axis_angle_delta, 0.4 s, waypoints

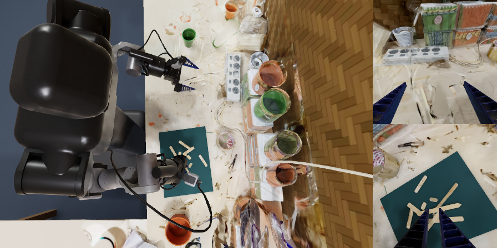R 310 -191 99, 49 5 -87, -31 -92 -23, 20. L 334 228 84, 95 -12 -30, -12 -99 3, 103. Camera 309 -190 1102, -1 19 -98, 100 4 0

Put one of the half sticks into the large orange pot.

right position: 5.7 3.4 -2.4; rotation: 0.17 0.67 -0.72 31.8; gripper: 2.0
